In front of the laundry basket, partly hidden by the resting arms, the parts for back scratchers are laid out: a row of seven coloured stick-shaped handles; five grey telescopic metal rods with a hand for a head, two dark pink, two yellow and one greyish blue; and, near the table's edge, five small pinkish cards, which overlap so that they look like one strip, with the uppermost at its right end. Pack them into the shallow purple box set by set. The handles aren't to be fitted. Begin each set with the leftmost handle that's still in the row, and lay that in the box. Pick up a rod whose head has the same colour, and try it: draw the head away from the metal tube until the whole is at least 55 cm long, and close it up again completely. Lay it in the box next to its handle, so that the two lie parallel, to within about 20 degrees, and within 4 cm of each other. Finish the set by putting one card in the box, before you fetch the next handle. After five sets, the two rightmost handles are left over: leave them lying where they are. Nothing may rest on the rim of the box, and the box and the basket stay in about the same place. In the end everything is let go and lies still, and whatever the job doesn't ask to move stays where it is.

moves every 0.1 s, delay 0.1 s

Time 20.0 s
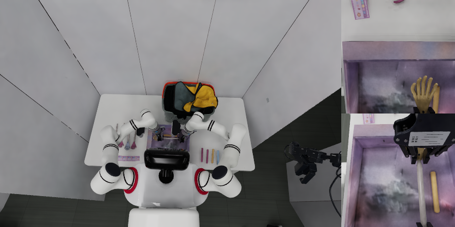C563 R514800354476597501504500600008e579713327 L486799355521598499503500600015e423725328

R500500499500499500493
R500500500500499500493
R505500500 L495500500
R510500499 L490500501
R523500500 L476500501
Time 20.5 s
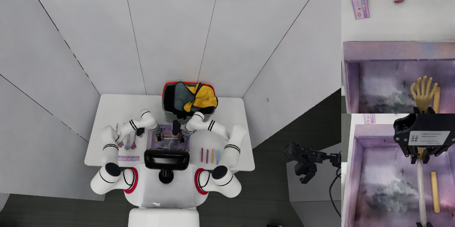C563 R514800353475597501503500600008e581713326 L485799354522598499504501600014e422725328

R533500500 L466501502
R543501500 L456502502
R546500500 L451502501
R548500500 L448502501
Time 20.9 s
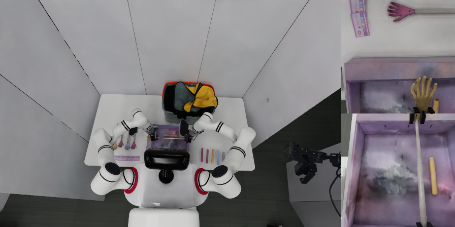C563 R527800353475597501503499600008e590712321 L473798355523597499505500600014e413725325

R548500500 L449502501
R547500499 L449501500
R548501500 L450501500
R545501500 L454501500
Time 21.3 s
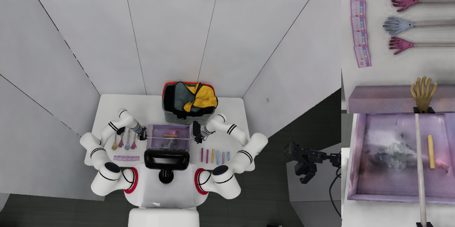C563 R544800352475597501502499600008e599710312 L455798356522597499505500600014e401723318

R541501500 L458501501
R531500500 L469501501
R522500500 L478501500
R512500500 L489501500
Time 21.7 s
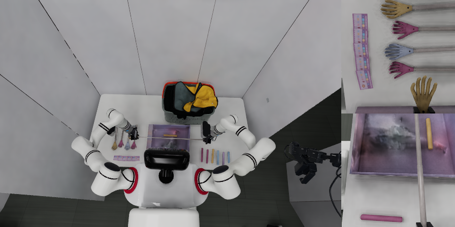C563 R557800352475597501503499600008e604708306 L442799356522598499504500600014e395721314

R506500500 L493501501
R504500500 L496501501
R504500500 L496501501
R504500501 L496501501
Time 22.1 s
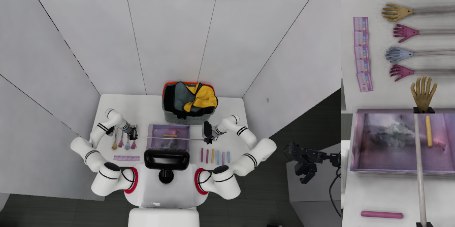C563 R559800352475597501503500600008e605707306 L441799356522598499504501600014e394721313

R504500501 L496501501
R503500500 L496500501
L497500500
hold
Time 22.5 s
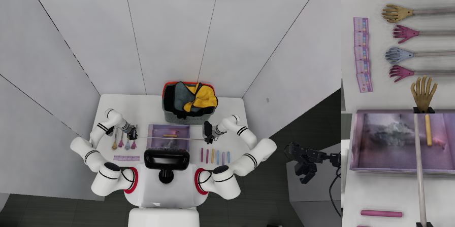C563 R559800352475597501504500600008e605707306 L440799356522598499503501600014e394721313

hold
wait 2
R495500500 L505500500
R490500500 L510500500
R476500500 L523500500
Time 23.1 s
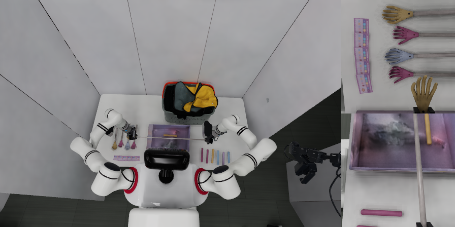C563 R560800352476597501504500600008e605708306 L440799357520598499502500600014e394721314

R464499500 L537499499
R452498501 L548499499500503498490
R448498500 L552499499500503498490
R445498500500498503493 L553498498500503498490
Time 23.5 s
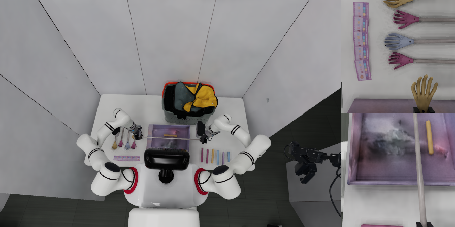C563 R549801352478598501505500600008e600709312 L451799357519598499501500600014e401723318

R445497500500498503493 L553498498500502498490
R445497500 L553499498500502498490
R446498499 L553499498500502498490
R449498498 L549499497500502498490
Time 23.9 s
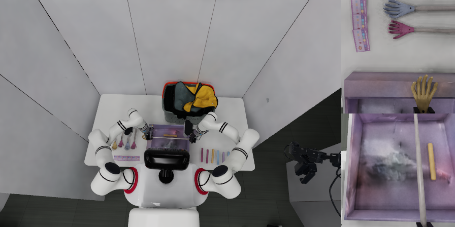C563 R533800353478598501505501600008e592712319 L467799356519598500501500600014e411724324

R453498498 L545498497500502498490
R463498498 L535498498500502498490
R472498498 L527498498500502498490
R481498497 L519499498
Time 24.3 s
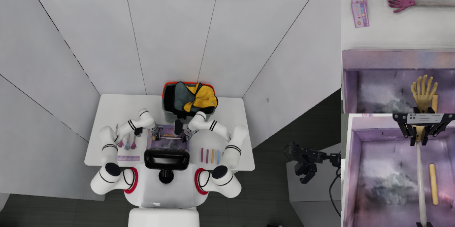C563 R517800354477597501505500600008e581714325 L482799356519598500502500600014e422725328

R485498497 L515499497
R489498497 L511499498
R491498497 L509499498
R492499497 L508499498
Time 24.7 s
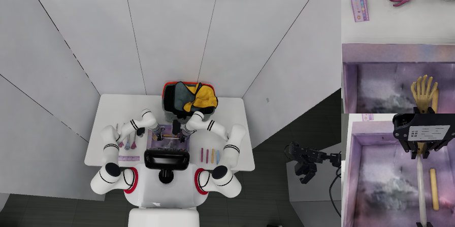C563 R515800354477597501504500600008e579715326 L485799355519598500502500600014e424725329

R492499497 L508499498
R492498497 L508499498
R493498498 L508499498
R494499498 L506499498
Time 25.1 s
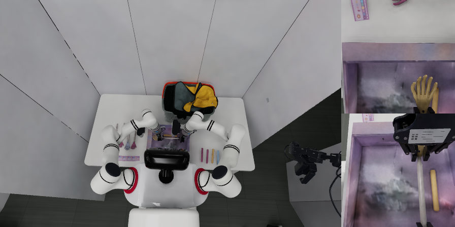C563 R514800354477597501504500600008e579715326 L485799355519598500503500600014e425725329

R496499499 L503499499
R497499499 L503499499
R497499499 L503499500
R497499499 L502499500500501499530
R497499499 L502498499500501499530
L498489499500500500523
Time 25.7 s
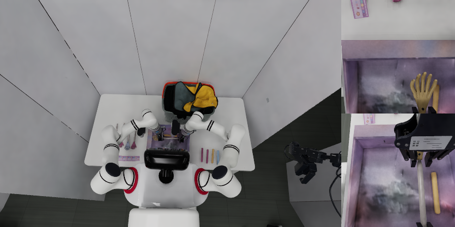C563 R513800353475597500504501600008e579715327 L487799355521598499504500600028e424725329

R503500502 L493480499500500501505
R506504512506501499493 L474487487500498503500
R509507522511501499493 L456497474499497506500
R515521537518501499493 L442514464498496508500
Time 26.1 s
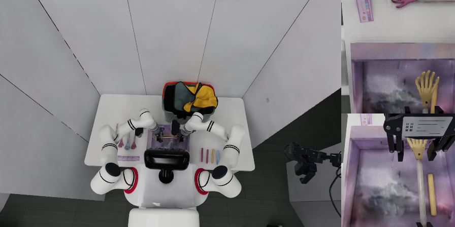C563 R513801356475597506504495600008e579716326 L482793352520598500502499600042e420724328

R518531550525501499493 L441524462498495508500
R511543536517500499493 L440529459498494509500
R499549519508499500493 L441527460499495509500
R496536508 L444529461499496509500
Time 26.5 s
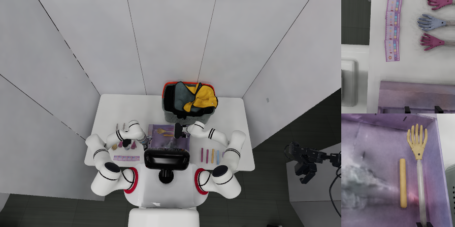C563 R519814373478592531504469595008e581723320 L459802338509600501496500600042e405729316

R496520500 L448531464499495508500
R498508500 L466528476499496505500
R502504499 L481524487499498503500
R502502500 L492513495
